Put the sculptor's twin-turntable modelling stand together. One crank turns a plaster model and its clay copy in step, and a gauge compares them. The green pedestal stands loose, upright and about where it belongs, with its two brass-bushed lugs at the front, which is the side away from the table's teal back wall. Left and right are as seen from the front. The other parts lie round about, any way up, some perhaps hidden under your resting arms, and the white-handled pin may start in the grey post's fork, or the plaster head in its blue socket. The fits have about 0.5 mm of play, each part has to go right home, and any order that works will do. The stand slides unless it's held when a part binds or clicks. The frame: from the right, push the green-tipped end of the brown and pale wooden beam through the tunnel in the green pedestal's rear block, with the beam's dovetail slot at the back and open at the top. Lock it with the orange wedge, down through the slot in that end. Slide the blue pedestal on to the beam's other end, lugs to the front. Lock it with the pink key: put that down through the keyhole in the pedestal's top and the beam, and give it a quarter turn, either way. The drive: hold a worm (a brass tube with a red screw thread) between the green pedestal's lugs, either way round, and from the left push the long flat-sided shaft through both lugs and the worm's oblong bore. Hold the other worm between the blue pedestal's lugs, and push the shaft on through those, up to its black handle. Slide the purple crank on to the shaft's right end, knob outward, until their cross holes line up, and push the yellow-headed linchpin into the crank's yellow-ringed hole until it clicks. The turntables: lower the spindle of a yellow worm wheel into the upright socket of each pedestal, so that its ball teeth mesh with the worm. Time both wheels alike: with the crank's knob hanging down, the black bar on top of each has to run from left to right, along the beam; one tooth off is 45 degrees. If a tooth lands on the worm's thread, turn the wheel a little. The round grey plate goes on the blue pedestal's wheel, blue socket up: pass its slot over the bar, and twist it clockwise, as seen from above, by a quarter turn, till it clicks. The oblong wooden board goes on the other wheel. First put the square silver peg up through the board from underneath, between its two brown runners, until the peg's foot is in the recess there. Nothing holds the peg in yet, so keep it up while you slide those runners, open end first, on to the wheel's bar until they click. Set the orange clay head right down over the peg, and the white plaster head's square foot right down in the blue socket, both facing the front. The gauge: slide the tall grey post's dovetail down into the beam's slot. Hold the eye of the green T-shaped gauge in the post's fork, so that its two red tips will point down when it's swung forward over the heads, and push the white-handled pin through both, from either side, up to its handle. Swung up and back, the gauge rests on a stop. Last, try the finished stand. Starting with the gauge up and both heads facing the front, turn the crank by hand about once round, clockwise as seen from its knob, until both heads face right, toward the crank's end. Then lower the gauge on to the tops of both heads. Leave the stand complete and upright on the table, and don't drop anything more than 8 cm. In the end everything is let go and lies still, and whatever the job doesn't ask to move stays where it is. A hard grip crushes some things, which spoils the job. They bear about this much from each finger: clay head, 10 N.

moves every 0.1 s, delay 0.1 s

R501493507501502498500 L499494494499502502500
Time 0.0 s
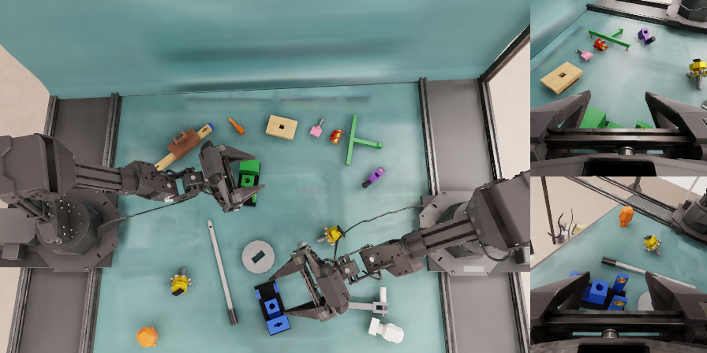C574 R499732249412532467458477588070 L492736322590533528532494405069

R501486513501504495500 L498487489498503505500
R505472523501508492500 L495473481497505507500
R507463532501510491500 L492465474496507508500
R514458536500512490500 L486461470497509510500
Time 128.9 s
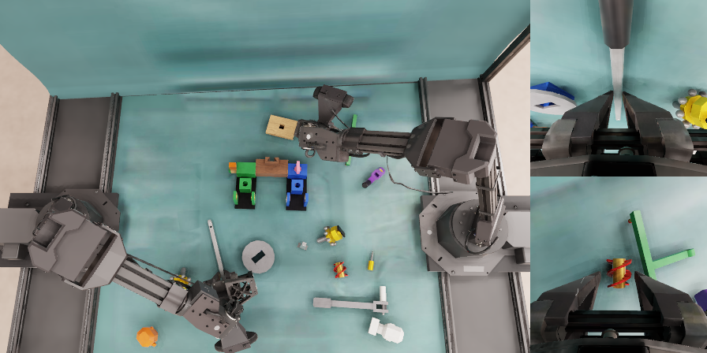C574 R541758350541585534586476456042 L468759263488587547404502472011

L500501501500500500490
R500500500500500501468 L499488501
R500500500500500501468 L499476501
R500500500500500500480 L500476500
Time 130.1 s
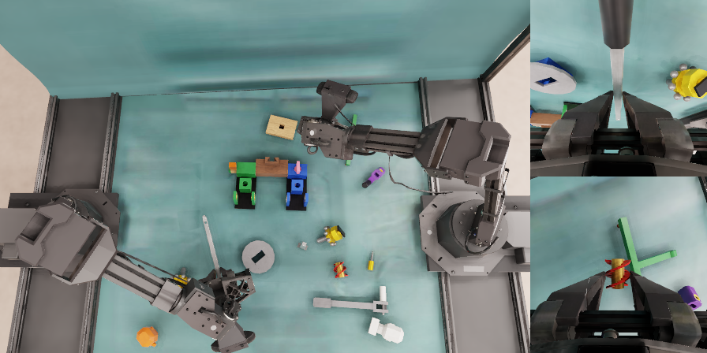C574 R543751350543584533586474456029 L467751264485586548404500471011

R494486503 L505492498
R495488502 L503495498
R495491502 L502497499
R495491502
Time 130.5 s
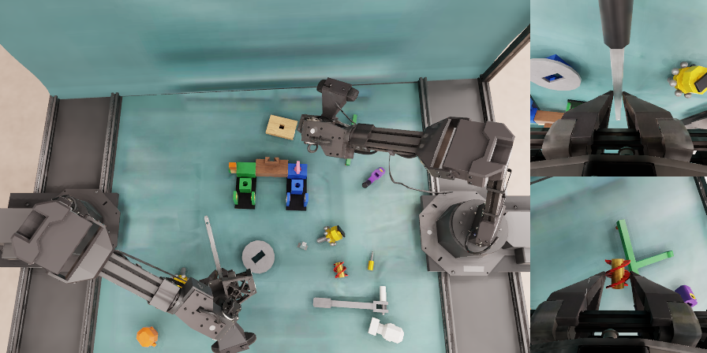C574 R543749350543584533586474456029 L468749264487587547404502471011

R495491502
R495491502
R496494502
R497497502
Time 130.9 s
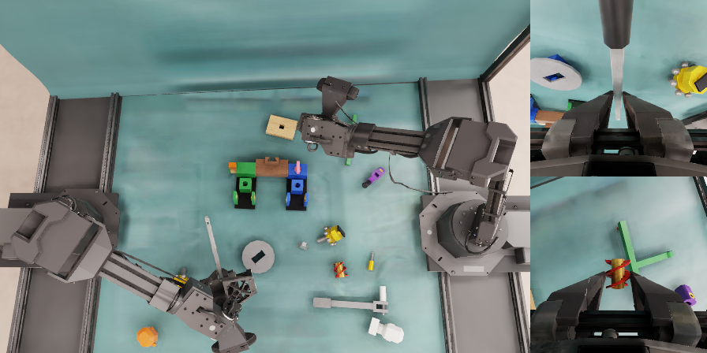C574 R542748350542585534586475456029 L468749264488587547404502472011

R499499501
hold
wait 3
L496497510498487498490
L492492519496475495490
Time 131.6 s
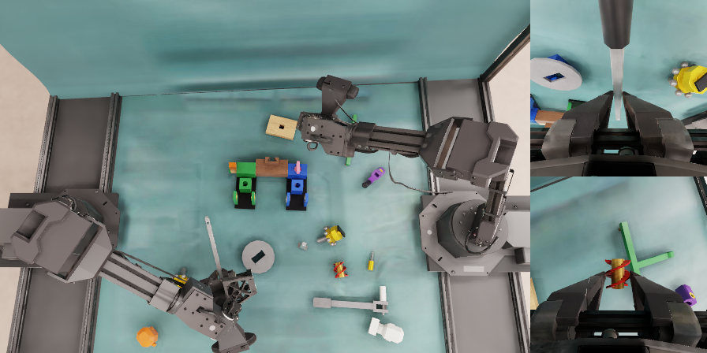C574 R542747350541585534586476456029 L468748264487588546405502470011

L484488533494456492490
L478486541492444491490
L474485541492438492490
L472484538491436493490
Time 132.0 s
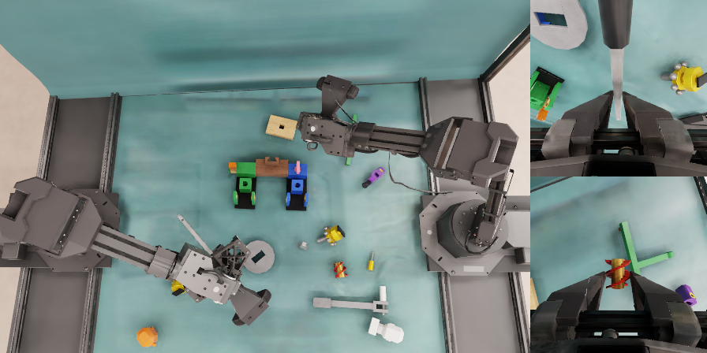C574 R542747350541585534586476456029 L464743274477593530434508425011

R490490495495493501490 L471485532492435495490
R481480489490485502490 L471486528492435496490
R463475478484470505490 L472491524491435498490
R450476468480458508490 L473495520491435499490
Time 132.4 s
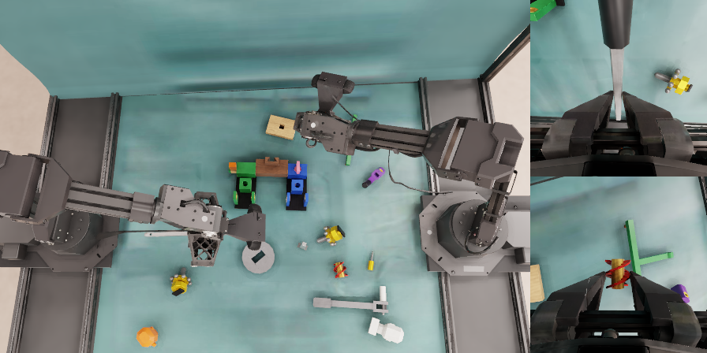C574 R538743349536588532592474470029 L456736286474597500510503401011

R438484459481448511490 L476500517490434501490
R434490456483445514490 L478503515489435502490
R434493454487445515490 L480508514488435504490
R435491453490447516490 L482512514487435505490
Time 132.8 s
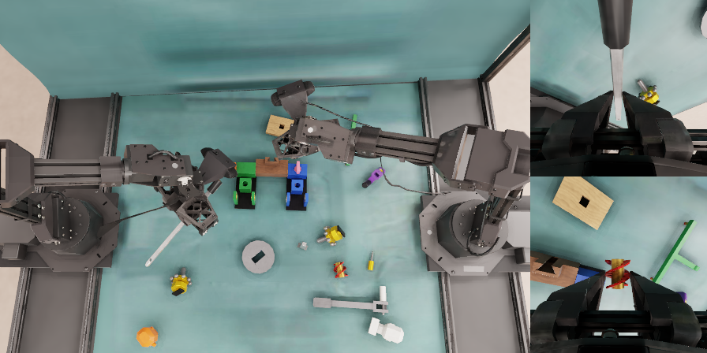C574 R518738337507597524592484537029 L449733293488596473580494440011

R436488451495447518490 L484517513486435506490
R436486449497447520490 L485520514485435506490
R440489451501451520490 L485522516484435507490
R444493453504455520490 L484524517484435507490
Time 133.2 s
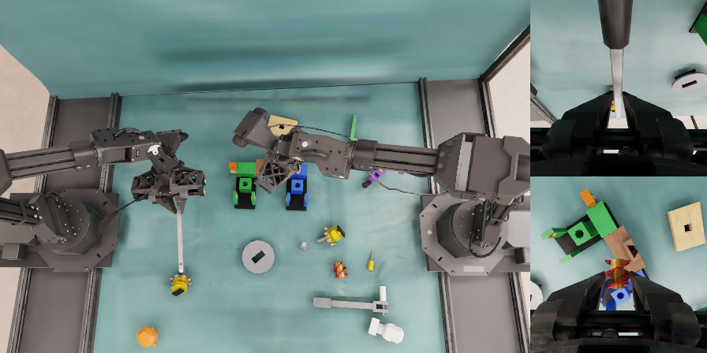C574 R497735322475596513548501587029 L444736299512591459598494517011

R457505462505466517490 L483525518482435508490
R468517470504475513490 L481525518482436508490
R482523481502486508490 L481524516482441507490
R491524487501492504490 L480523514483447507490
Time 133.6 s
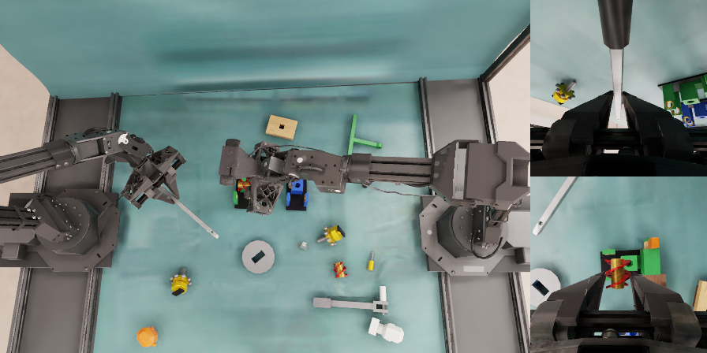C574 R482734311453588505508498600029 L440742306538585465557509582011

R496523491500497501490 L482521509485459506490
R498523493 L485518506487467505490
R500520493 L492515501490479504490
R501515494 L498512497492487503490
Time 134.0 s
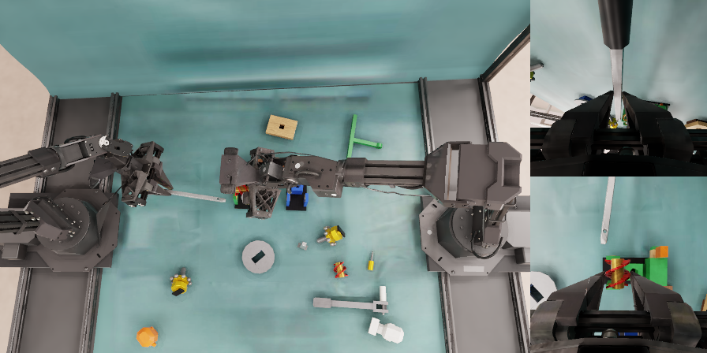C574 R480739310450587505504497600029 L436746311549583475513521597011

R501511493 L503510495494493502490
R501510493 L505510493494496503490
R501510493 L503511491494499503490
R501510493 L501510492495499503490
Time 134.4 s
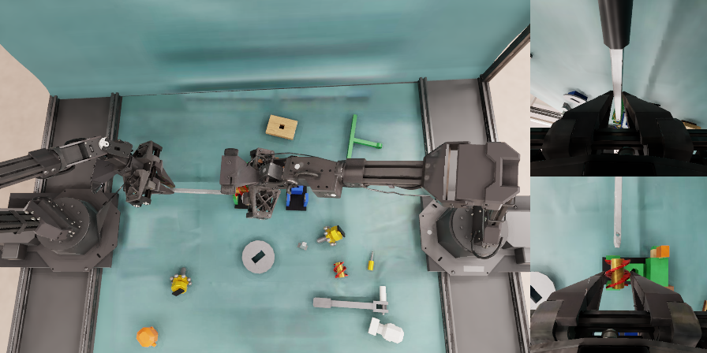C574 R480740310450587505504497600029 L437746312551583478505523597011

R500508495 L499509495496499503490
R500504497 L498508495496499503490
R500503499 L498508495495499503490
R500501499 L499508495495499503490
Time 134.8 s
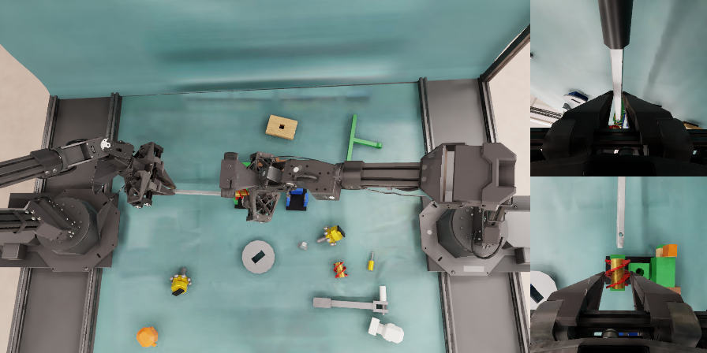C574 R481742308451587504504498600029 L438747312551583477505523597011

L499506495496499502490
L500503497
L500502499
L499502499
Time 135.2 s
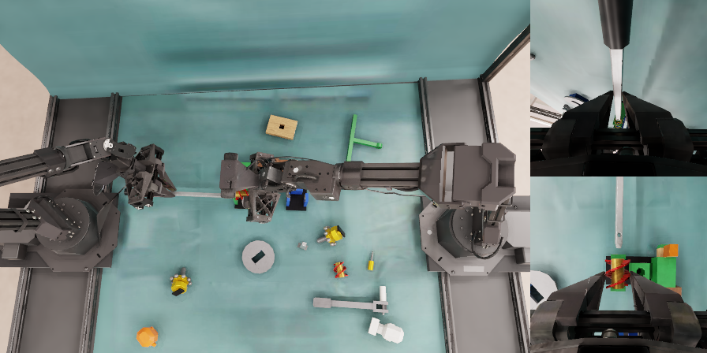C574 R481742308451587504504498600029 L438748311550583475504527596011

hold
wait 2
R501501501499500498490 L504499500
R502503501499500496490 L507498500499500499490
R501504501499501496490 L507499500
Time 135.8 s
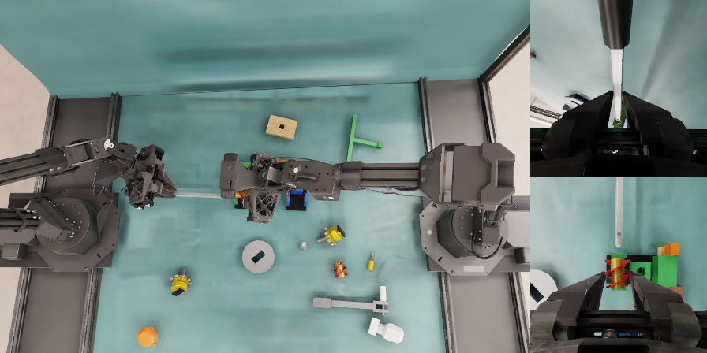C574 R481743308453588503504499600029 L438749310549583474503528596011

R500504502500501497490 L504499500
R499505502 L502499501
R499505502
R498504501
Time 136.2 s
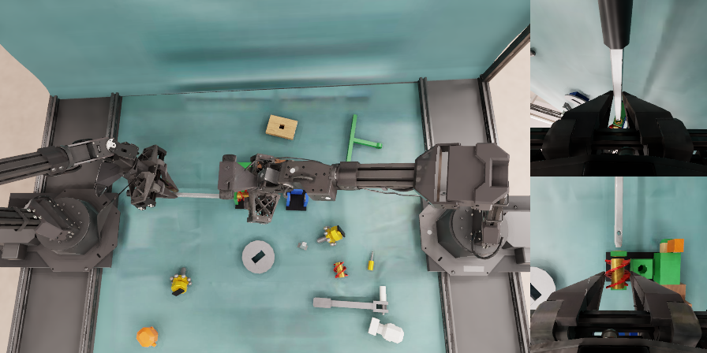C574 R482745308456590503504499600029 L439748310550583474503528596011

R497503501
R497503501
R497501501
R497499501
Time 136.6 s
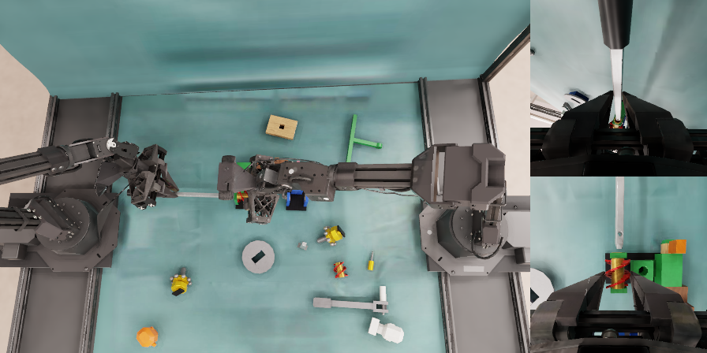C574 R481747308456590503504499600029 L439748310550583474503528596011

R497498501500500502490
R497498501
R498499501
R499500501500500502490
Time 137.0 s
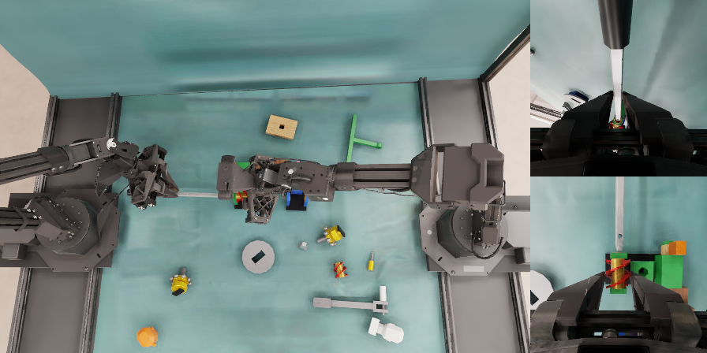C574 R481747308455589503504499600029 L439748310550583474503528596011

R500500501500500503490
R501502501
R502502501
R502502501500500502490
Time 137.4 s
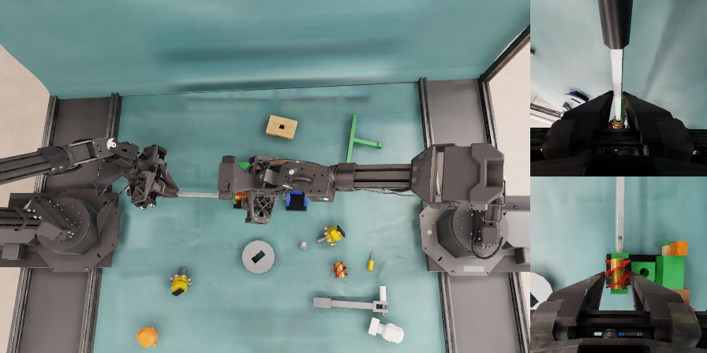C574 R480747308453588503504499600029 L439748310550583474503528596011

R503503501
R502504502
R503506502500500501490
R503506502
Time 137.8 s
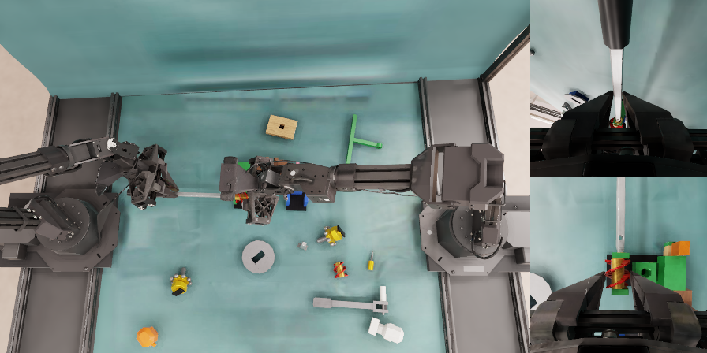C574 R480748308452587503504499600029 L439748310550583474503528596011

R503505502
R503504503
R503504503
R503504503
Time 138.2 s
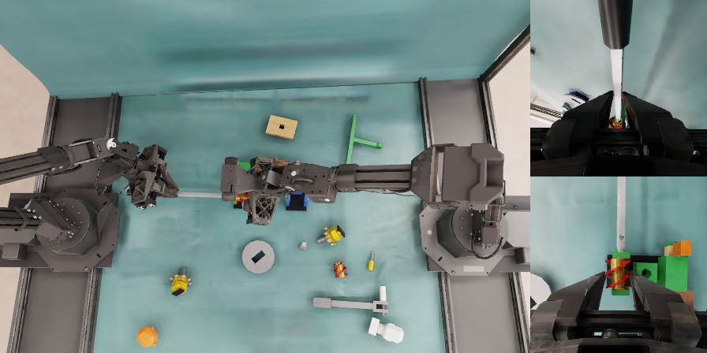C574 R480749308451587503504499600029 L439748310550583474503528596011

R503503502
R502502501
R502501502
R501500502
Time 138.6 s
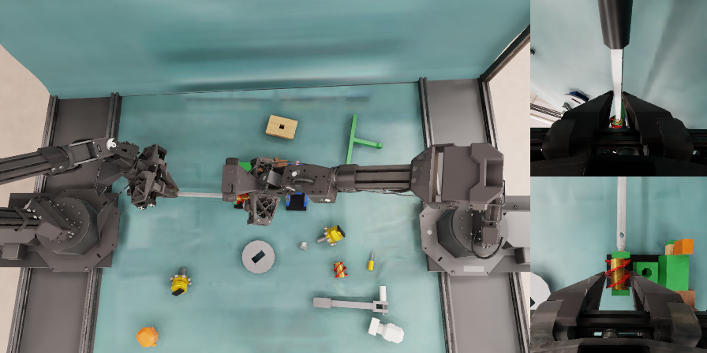C574 R481749308451587503504499600029 L439748310550583474503528596011

hold
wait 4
R500500501
R500501502
L502500499
